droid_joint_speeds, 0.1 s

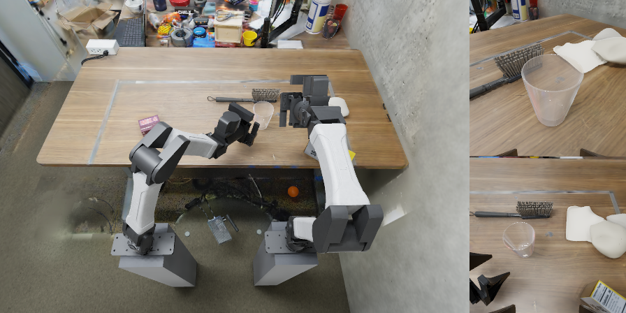R joints 1 71 71 -42 1 0, 330 -247 230, 75 0 -67, 0 -100 0, 74. L joints -40 120 67 31 -1 -1, 428 -110 52, 72 -59 -37, -63 -77 0, 73. Camera -185 -34 861, 52 -2 -85, -2 -100 1

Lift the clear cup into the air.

[0.00, 0.00, 0.00, 0.00, 0.00, 0.00, 0.00, 0.00, 0.00, 0.00, 0.00, 0.00, 0.00, 0.01]
